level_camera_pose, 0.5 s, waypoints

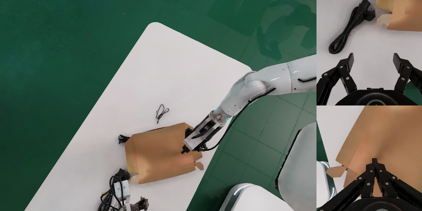R 108 1108 138, -45 80 -39, -65 1 76, 0. L -106 1060 -61, -6 98 21, 97 0 25, 83. Camera 1191, 0 96 29, 100 0 0
R527777285455580461435501576000 L474765235494598521597500525083

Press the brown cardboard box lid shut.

R527780285455580461435501576000
